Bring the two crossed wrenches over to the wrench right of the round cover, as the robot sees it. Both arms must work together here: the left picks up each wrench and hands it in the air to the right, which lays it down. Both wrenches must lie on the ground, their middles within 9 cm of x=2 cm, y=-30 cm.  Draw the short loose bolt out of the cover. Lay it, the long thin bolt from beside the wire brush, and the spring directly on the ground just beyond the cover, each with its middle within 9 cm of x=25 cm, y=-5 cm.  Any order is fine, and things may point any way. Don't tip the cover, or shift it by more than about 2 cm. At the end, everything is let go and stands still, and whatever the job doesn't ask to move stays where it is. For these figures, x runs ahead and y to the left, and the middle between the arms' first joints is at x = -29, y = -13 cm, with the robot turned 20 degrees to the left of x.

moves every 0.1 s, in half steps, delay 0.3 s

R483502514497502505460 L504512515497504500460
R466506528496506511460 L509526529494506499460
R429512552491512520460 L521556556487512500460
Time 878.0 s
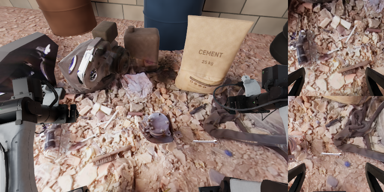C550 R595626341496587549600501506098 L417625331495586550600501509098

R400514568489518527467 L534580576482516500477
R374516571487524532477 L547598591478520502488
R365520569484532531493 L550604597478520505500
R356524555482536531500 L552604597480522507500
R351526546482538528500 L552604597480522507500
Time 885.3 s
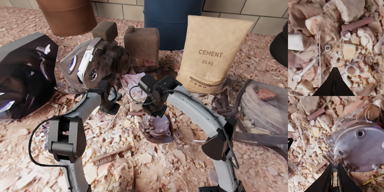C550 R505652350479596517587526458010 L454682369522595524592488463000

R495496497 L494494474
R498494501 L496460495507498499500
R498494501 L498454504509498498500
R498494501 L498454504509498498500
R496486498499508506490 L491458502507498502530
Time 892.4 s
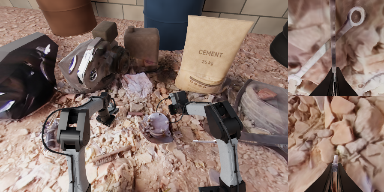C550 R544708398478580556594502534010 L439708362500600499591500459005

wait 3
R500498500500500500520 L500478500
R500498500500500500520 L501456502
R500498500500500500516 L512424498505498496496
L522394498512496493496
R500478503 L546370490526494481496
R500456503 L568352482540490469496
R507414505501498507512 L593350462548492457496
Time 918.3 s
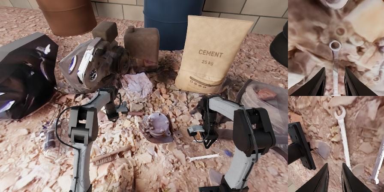C550 R577687321498583445508555583023 L446704372499600498538499407032

L500506497
L499506496
L499506496
L499506498
hold
hold
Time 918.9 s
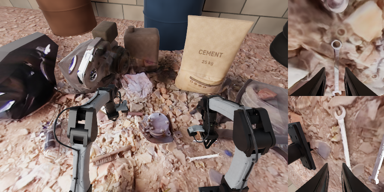C550 R577687321498583445508555583023 L446702372499600500537500407032

hold
L500516503
L501526502
L500536500
L500538500
L500534503
L501532504
L500536503
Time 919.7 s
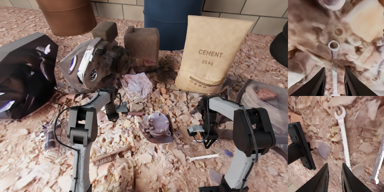C550 R577687321498583445508555583023 L446705372499600499537499407032

L500538500
L500542500
L499540498
L499538498
L499538496
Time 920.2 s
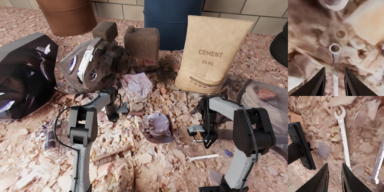C550 R577687321498583445508555583023 L446707372499600501537501407032

L499536493493500501489
L498536491493498501489
L498536491493498501494
L499530493494500499500
L499518496
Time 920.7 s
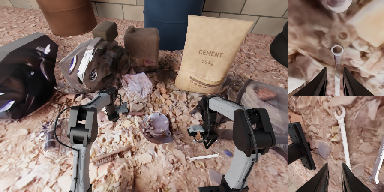C550 R577687321498583445508555583023 L446707373500600502537502407024

L499508498
L499508498500498500493
L499508498500498500493
L499508498
L499508498
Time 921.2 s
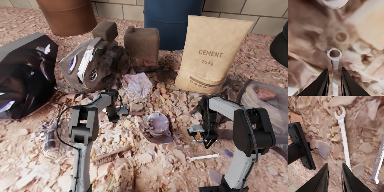C550 R577687321498583445508555583023 L446710372499600500537500407020

L499508498
L499508498
L499508498498500501485
L499508498498500501485
L499508498498500501491
L499508498498498501491
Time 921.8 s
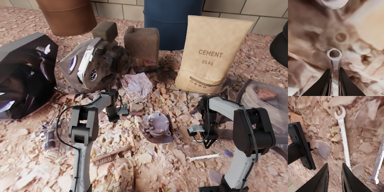C550 R577687321498583445508555583023 L446710372499600500537500407013

L499508498498498501491
L499508498
L499508498
L499508498
L499508498
L499508498
L499508498
L499508498
L499508498
R493486498508510504518 L499486498
R487474497515518506518 L498466501
R478446492529534510510 L507428496503494495491
R468422487541546515500 L515392493509488489491
R454412486549558521500 L536358481521476475491
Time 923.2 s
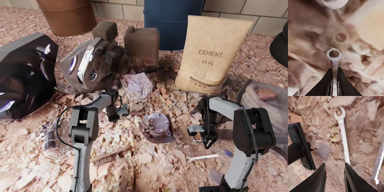C550 R577687322496584445509555583036 L446710372499600500537500407010

R444416489550564526500 L555326469532466460491
R430432501547566534500 L571312454540460445491
R421444514546566542500 L581318453546456436491
R407448529544562552500 L586334444542458429491
R397444539543558561500 L589344441540460423491
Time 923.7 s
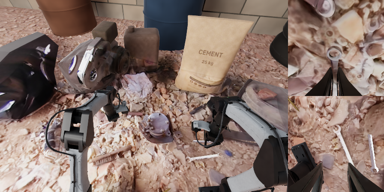C550 R571672319475594476530531590041 L450696366509599505546500411010

R385432544538548570500 L599350438536466418491
R382424546534542576500 L606350437533472412491
R380414537525532580500 L615348441530482408491
R380406528521522584500 L619348440524488404491
R382396512514512585500 L619346437517498405491
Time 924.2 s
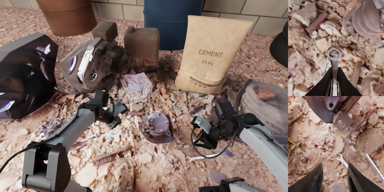C550 R556663320446584511554524581041 L465672348542586529566494425010

R387388498511502585500 L618342433513506406491
R396382478505492584500 L612336428505514410491
R404380463503484581500 L605334420501522411491
R416380443499476577500 L595334411496528417491
R427378428498470575500 L583338402493534423491
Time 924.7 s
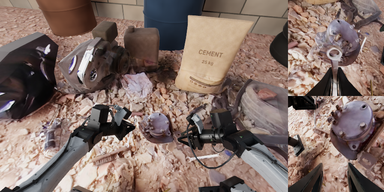C550 R536653320418553522549544575041 L487654332576554536559465428010

R447386424498468567500 L562348406495534434491
R463394421499468558500 L546360412495532441491
R477406435503472547500 L528382427498526454491
R487420443505476537500 L514398439500520463491
R495438463509484529500 L504418461507512474491
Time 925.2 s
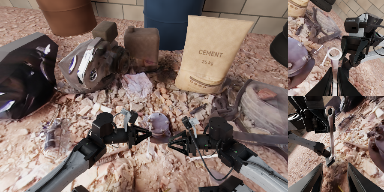C550 R522640308402519506517566573041 L505635315596520517526438426010

R498452476511492522500 L497434474510506478491
R500462484514496517500 L494446484513502484491
R500466487514498514500 L493450488514502486491
R500470487516498513500 L493450488515502487491
R501472489515498511500 L493452488515500487491
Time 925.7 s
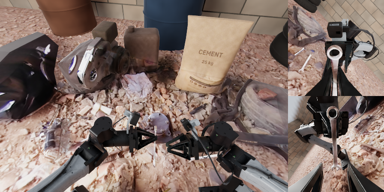C550 R519633301400505495500571570041 L509627307599508507510430429010

R501474492513500510500 L492456491514500488491
R500480497509500508500 L495468494509500492491
R500488500507500505500 L499484498505500496491
R500496503 L500494503
L500496503
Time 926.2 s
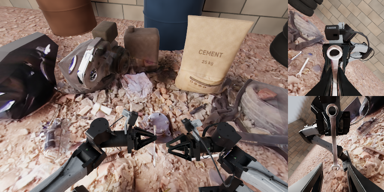C550 R519630299400501493496568573041 L508622306600503506506433426010

L500496503
L500496503
R500504503
hold
hold
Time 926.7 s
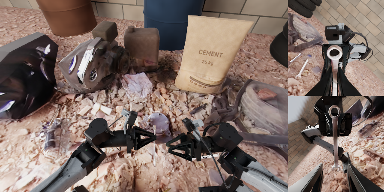C550 R519629299400499493494566575041 L508621306600501506505434425010

L501504502
L501504502
L501504502
L501504502
L501504502
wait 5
R482496500500500500488
R463494500500500500488
R452488499503500500493
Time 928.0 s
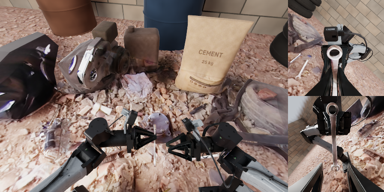C550 R519629299400500493495566575041 L508621306600501506505434425010

R453476503505502503500
R460464508509506508500
R475456508512506511500
R480456507512506511500
R481460505511504509500
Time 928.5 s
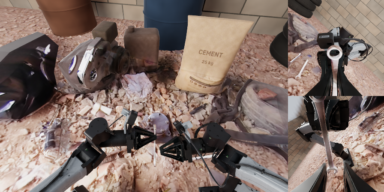C550 R512634298401505490496570571029 L508621306600501506505434425010

R478462502509502508500
R477464501509502508500
R477464501509502508500
R479464500511502509500
R484464503509502511500
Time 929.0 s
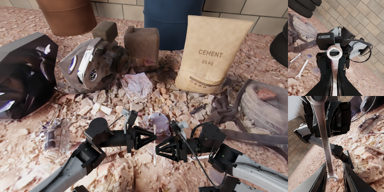C550 R508633298401505491497569572029 L508621306600501506505434425010

R490462503509502511490
R493462504509502511490
R494464502508502509494
R495466504506504508500 L499498496
R495466504506504508500
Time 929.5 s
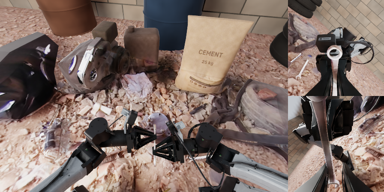C550 R506632298401505491497569573023 L508621306600502507506434425010

R497472503506502508500
R497482500504500505480
R499490498503500503480
R500492497501498502489
R500492497500498503490
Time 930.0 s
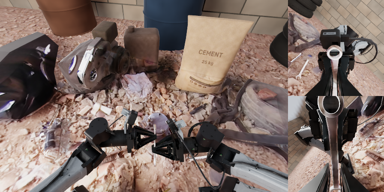C550 R505629299400502493496567574015 L508621306600502506506434425010

R500494497500498503490
R500494497
R500494497
R500494497
R500494500
R500494500
R500494500
R500496500
R500496500
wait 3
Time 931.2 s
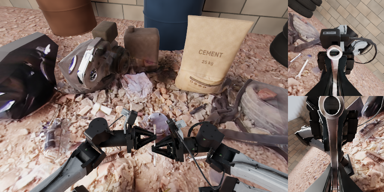C550 R505629298400502492496566575010 L508621306600502506506434425010

hold
L501502502500500500531
L501502502500500500531
L501504502500500500523
R501510502 L501506502
R501514502501502494490 L501506502
R500514500501502494490 L501508502
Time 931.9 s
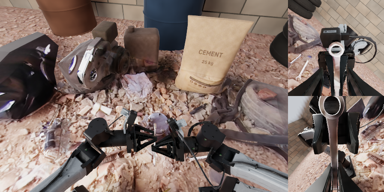C550 R505627298400499492493566575010 L508620306600501506505435424040

R500514500501500494490 L501508502
R502512499 L501506502
R517508502 L481504503
R534504506500502497490 L463504502
R549510521508508494490 L445512506501496504486
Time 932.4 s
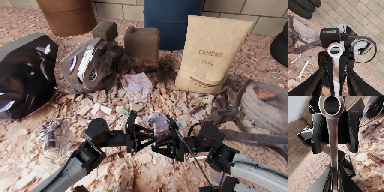C550 R505628298400500492494566575010 L508620306600501506505435424040

R556522536511514488490 L437516509504494507486
R560550562518522475490 L440538522511488517492
R562566581525528464490 L446564535518482524500
R572572589531532456490 L448588544522480536500
R580572584534530451490 L446602545525478542500
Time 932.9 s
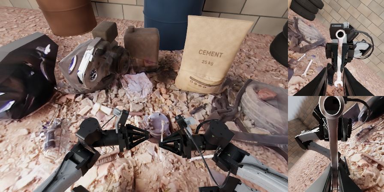C550 R513627303400502499501561579010 L500621308599502510509437423027

R590576571532526445490 L441606542527480548500
R600580560528524443490 L437610540528480552500
R604582543522518440490 L433616538526486556500
R607582528517514439490 L430616535523490559500
R606582511510506437490 L430612532522496560500
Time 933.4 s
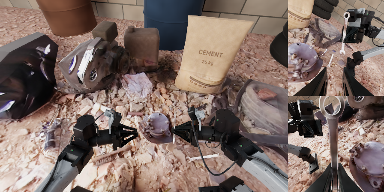C550 R529635321406524526534539586010 L489635317595519526532453417027

R605582498506502438490 L429604528522502560500
R601588486499494436490 L429594528519510560500
R599594478493488435490 L427590527517516558500
R595604473486478433490 L427590525513524557500
R593614471481470430490 L426592517511530556500
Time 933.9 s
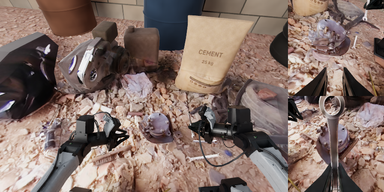C550 R550646329425551542554511584010 L476657324582545535548478415027

R583632478475460427490 L425592513505538553500
R574644485471452425490 L424592509503542550500
R565654493471448425490 L423596504500548544500
R558656501473446427490 L424600496496554539500
R548644499476448431490 L430592488493554532500
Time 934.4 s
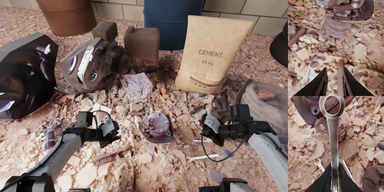C550 R567665329449581529543495590010 L462676331567568528540498409027

R548634492476452437490 L438582482491552526500
R541612484480462449490 L453560474491544518500
R537596479482470460490 L463546471491538511500
R528582474485480473490 L478524471490524506500
R519574473487488482490 L488508473488514502500
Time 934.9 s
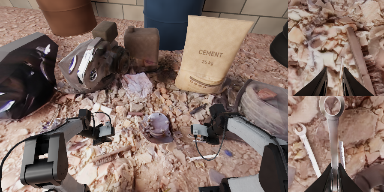C550 R576691332482598505510496599010 L448695335556582511513504401027

R513568468487494490490 L495498475487508500500
R507566468486496493490 L496496477486504499500
R505550465486498496490 L498498478486502499500
R503536463487500497490 L498500476485500497500
R503524463486500499490 L499500477486500499500
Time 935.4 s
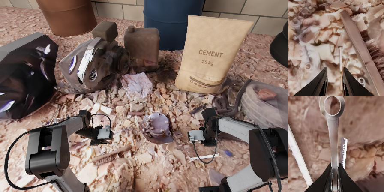C550 R579704333496600503498497600010 L445699334553584505500506400027

R504520461485500497490 L500498482489500499500
R503520456483500498490 L501498489493500498500
R503520456483500498490 L501498492
R502518459483500498490 L502500496
R502512467486500499490
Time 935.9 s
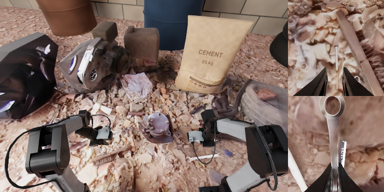C550 R580707334496600504498496600010 L444699332554584500499501400027

R502506480492500499490
R501502489
R501502494
hold
hold
